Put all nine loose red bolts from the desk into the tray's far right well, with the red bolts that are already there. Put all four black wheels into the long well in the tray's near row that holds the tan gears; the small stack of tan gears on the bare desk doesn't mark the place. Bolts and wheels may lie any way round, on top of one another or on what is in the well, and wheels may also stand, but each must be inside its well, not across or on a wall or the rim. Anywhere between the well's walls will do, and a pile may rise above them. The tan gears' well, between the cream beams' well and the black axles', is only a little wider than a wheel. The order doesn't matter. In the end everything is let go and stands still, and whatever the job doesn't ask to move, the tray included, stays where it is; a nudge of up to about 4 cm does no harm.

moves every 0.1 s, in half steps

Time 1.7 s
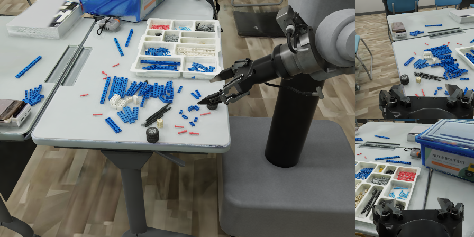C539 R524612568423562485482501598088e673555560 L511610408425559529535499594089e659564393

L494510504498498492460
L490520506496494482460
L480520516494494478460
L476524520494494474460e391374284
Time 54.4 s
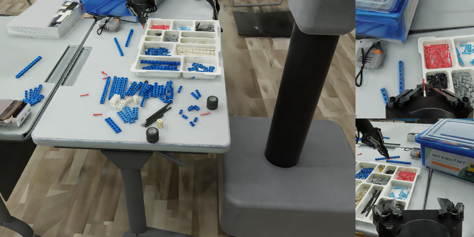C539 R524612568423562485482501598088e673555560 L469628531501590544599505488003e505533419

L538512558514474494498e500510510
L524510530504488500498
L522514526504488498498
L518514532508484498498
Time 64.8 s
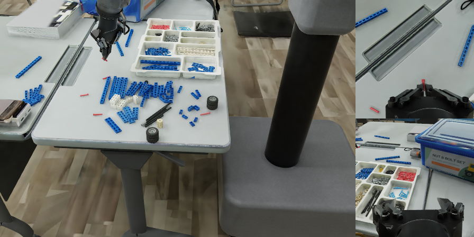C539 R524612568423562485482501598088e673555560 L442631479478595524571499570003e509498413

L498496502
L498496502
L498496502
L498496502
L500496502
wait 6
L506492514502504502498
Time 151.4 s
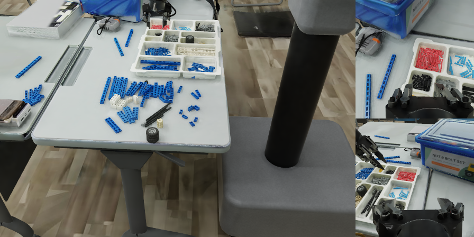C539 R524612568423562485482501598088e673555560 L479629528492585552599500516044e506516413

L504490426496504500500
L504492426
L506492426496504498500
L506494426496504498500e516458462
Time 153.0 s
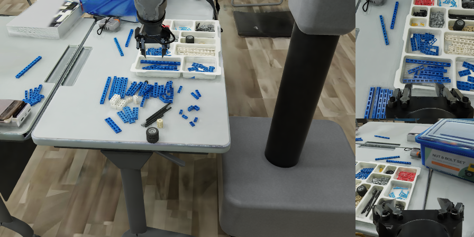C539 R524612568423562485482501598088e673555560 L481624469498590544600500505045e524498378

L504498426496502500500
L502500424496502500500
L504500426496504498500
L502500426496502498500
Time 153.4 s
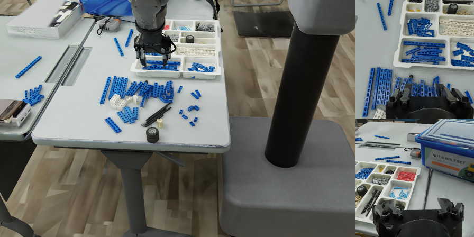C539 R524612568423562485482501598088e673555560 L483624454500591541600499502045e531496372

L496500424496502500500
L498500424496502500500e534504464
L498500424494502502500e536506466
L498500426
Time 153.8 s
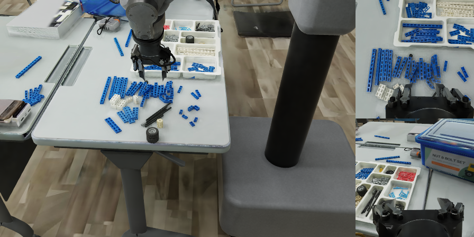C539 R524612568423562485482501598088e673555560 L483624440501592539600500499045e536496366

L498502428498502500500
L498504422496502500500
L498504424494502500500
L498504424
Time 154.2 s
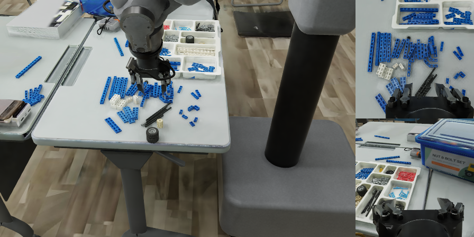C539 R524612568423562485482501598088e673555560 L483625424502593536600499496045e543496361

L498506424496502500500
L500508426
L498506456
L498508460498500500500
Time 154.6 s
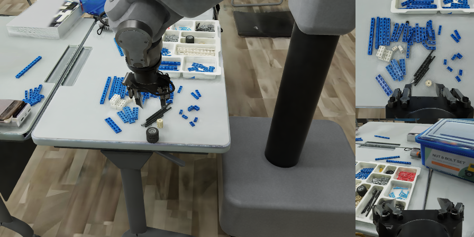C539 R524612568423562485482501598088e673555560 L483626413502594535600499495045e546497358

L500508460496502500500
L500510456
L500506468498502500500e510510490
L500508474
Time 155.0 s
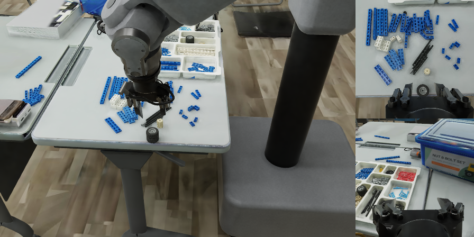C539 R524612568423562485482501598088e673555560 L484627406503594533600499494045e548498357

L500510482
L500512484
L500510486
L502510486
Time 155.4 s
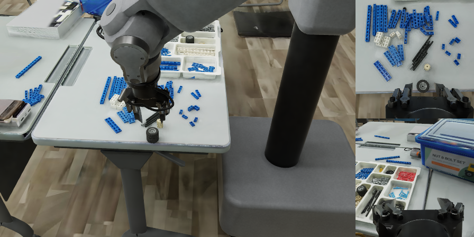C539 R524612568423562485482501598088e673555560 L484629403503594533600499493045e548500356

L502510486498500500500
L500510486
L500508488
L500506492
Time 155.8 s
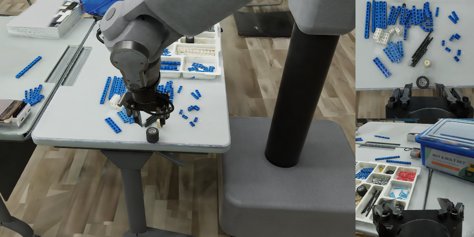C539 R524612568423562485482501598088e673555560 L484630401503594533600499493045e548500356

L502504496
L502504498
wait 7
L500510504
L500522506
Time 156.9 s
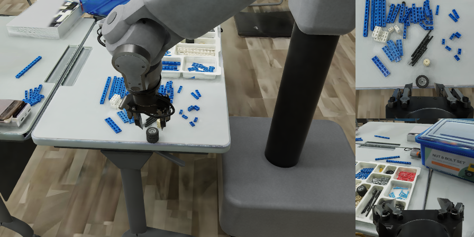C539 R524612568423562485482501598088e673555560 L484632401503595532600499493045e547501356

L500528510500502498500
L498530512
L496526508
L498522504
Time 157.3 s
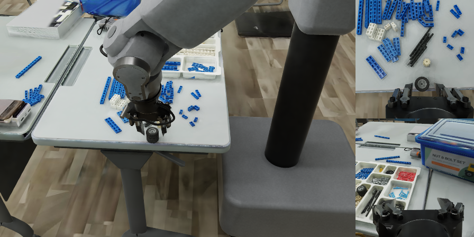C539 R524612568423562485482501598088e673555560 L484638402504595532600498493045e543503358

L496518504
L496514504
L498506502500500502460
L496500502500500502460
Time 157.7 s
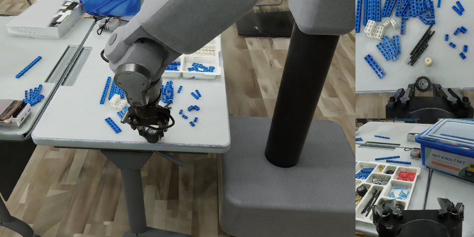C539 R524612568423562485482501598088e673555560 L484641403503595532600499493033e542504359

L498498502500500500467
L498498502500500500471
L498498502500500500471
L498498502500500500471
L498488502
L498480502
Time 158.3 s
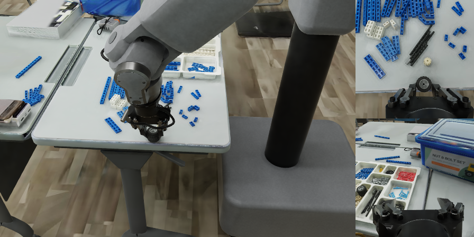C539 R524612568423562485482501598088e673555560 L484640403504595532600499493030e543503359

L498460504
L500448504
L500450514
L504458522
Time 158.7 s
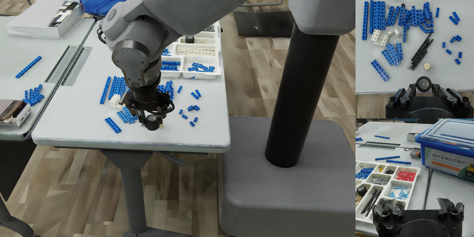C539 R524612568423562485482501598088e673555560 L484631404503595532600499493030e546500357

L506478516
L500492506
hold
hold
L506492516
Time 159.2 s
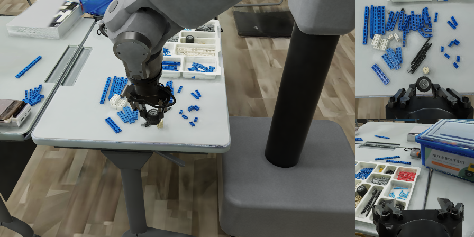C539 R524612568423562485482501598088e673555560 L485629406503595532600499493030e547499357

L512486534
L518486556
L520490566
L524490574
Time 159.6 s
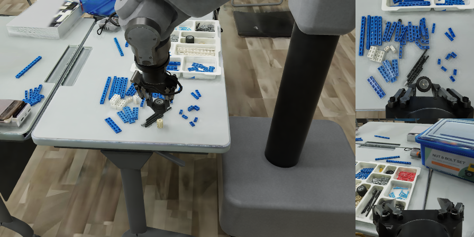C539 R524612568423562485482501598088e673555560 L488628416503595531600499494030e547497358

L524492574
L524492574
L524494572
L528498572
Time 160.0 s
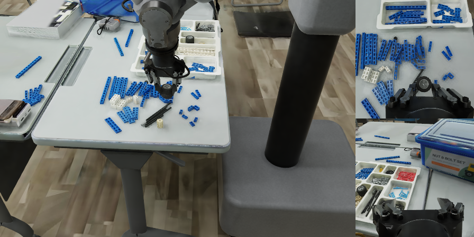C539 R524612568423562485482501598088e673555560 L493627430503595532600499494030e544496360

L528498572
L528498572
L528498572e476510514
L528500572e474510516
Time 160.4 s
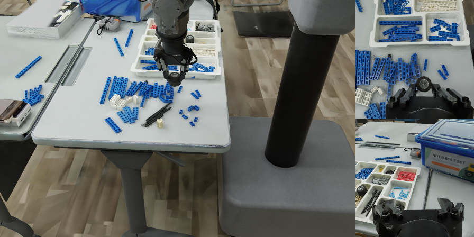C539 R524612568423562485482501598088e673555560 L497627441503595531600499493030e540496363

L528500574
L528500572
L528500570
L528500570
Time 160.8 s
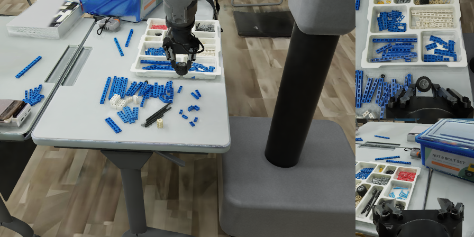C539 R524612568423562485482501598088e673555560 L501627455503595532600499494030e533498368

L528500572
L528500572e458490550
L528500570e458486558
L526500566
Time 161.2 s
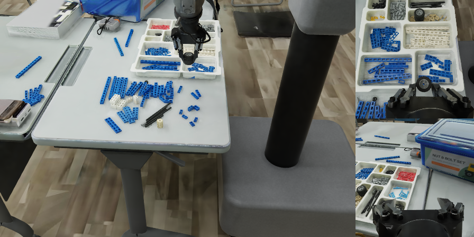C539 R524612568423562485482501598088e673555560 L507627471503595532600499493030e524497379

L526500566
L528502570
L528502572e462484574
L528502572e462476584
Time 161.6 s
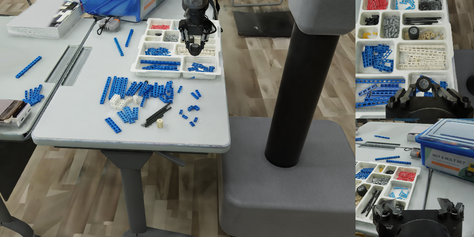C539 R524612568423562485482501598088e673555560 L512628485503595532600499494030e517497391

L524502564
L524504564
L524504570e474492578
L522504570e478486586
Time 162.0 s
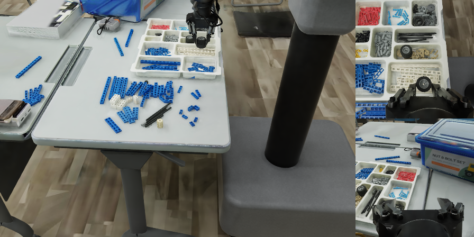C539 R524612568423562485482501598088e673555560 L518629499504595532600498493030e511496405

L516504562
L508502540
L512504536
L510504538e492500544
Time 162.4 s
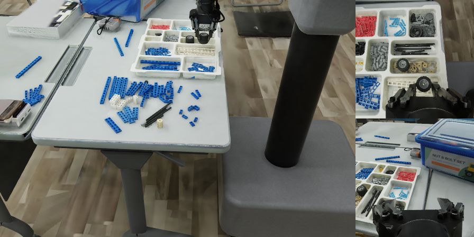C539 R524612568423562485482501598088e673555560 L520630507503595532600499493029e509497414

L514502540e494498546
L504502528
L502502524
L506504522
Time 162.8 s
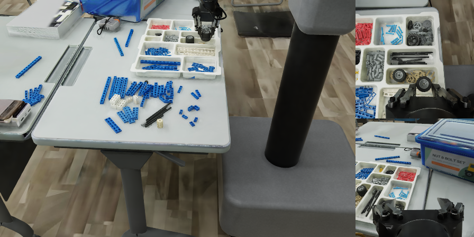C539 R524612568423562485482501598088e673555560 L522630513503595532600499493029e508497421

L506504518
L504504514
L502504514
L504504514
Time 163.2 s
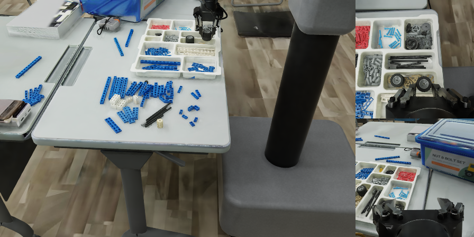C539 R524612568423562485482501598088e673555560 L523631515503595532600499493029e507498423

L504502514
L504502512
L500500508
hold
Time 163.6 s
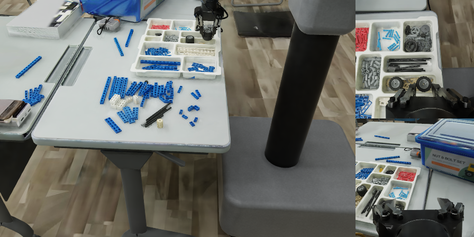C539 R524612568423562485482501598088e673555560 L523632517503595532600499493029e507499425

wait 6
L500506502
L500510502
L500510502
L498512500
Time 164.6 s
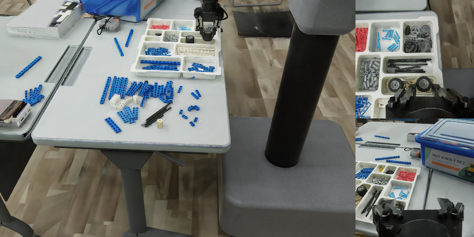C539 R524612568423562485482501598088e673555560 L524633518504595532600499493029e507500426

L498514498
L500510498
L500508498
L498510500
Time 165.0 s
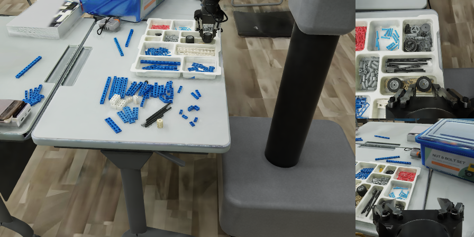C539 R524612568423562485482501598088e673555560 L524635518504595532600499493029e506502426

L498510498
L498510498e496518494
L498512500e496520494
L500508500
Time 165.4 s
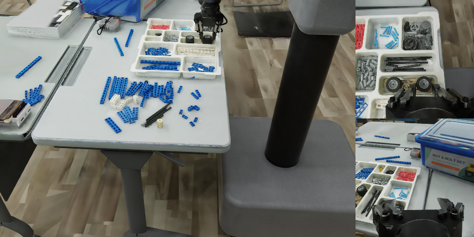C539 R524612568423562485482501598088e673555560 L524637517504595532600499492029e506504426

L498504500
L498506500
L498504500
hold
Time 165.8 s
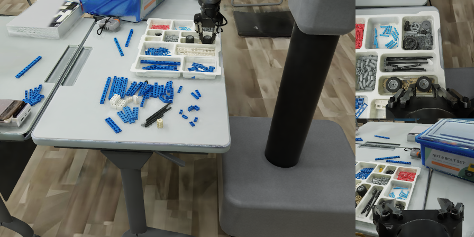C539 R524612568423562485482501598088e673555560 L524638517504595532600499493029e506505426

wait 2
L498502500500500500514
L498502498500500500510
L500500498500500500507
hold
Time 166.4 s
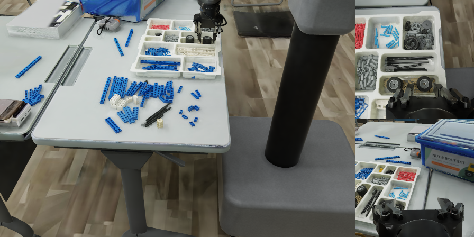C539 R524612568423562485482501598088e673555560 L523638517503595532600499493038e506505426

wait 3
L502490498
L500478498
L498460494
L498450490
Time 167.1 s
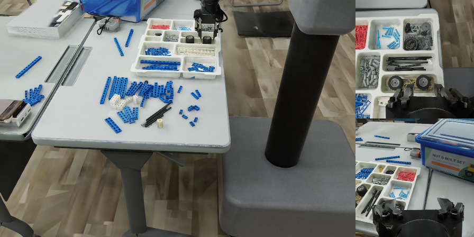C539 R524612568423562485482501598088e673555560 L523634516504595532600499493038e506502424

L498442492
L500440496
L500436496500502500540
L500436494500500500540e524434492
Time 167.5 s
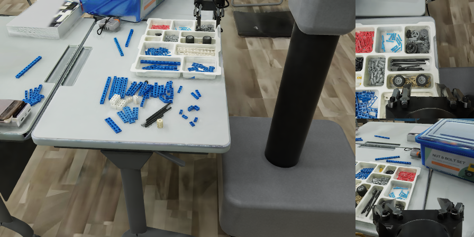C539 R524612568423562485482501598088e673555560 L523621515504595532600498493058e510492419

L496436492502500502539e530428494
L496440486500502502520
L496446484500500502509
L496450488
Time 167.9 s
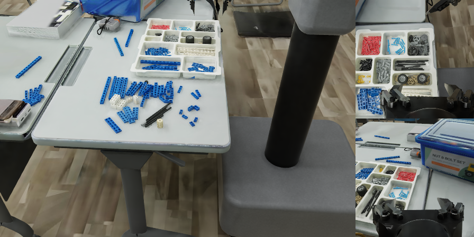C539 R524612568423562485482501598088e673555560 L523609512503595532600499493087e515481416

L500470492e524458502
L500488498e514470512
L500500496
hold
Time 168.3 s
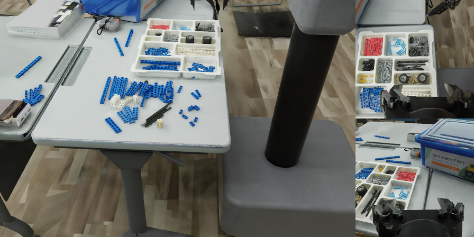C539 R524612568423562485482501598088e673555560 L523607512503594533600499493087e517477416

hold
hold
hold
hold
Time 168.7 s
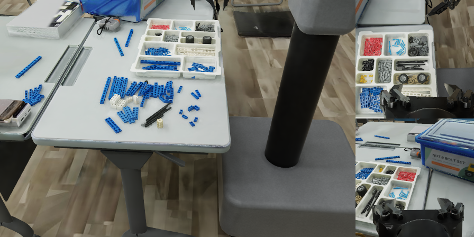C539 R524612568423562485482501598088e673555560 L523607512503595532600499493087e517476416

hold
hold
hold
hold
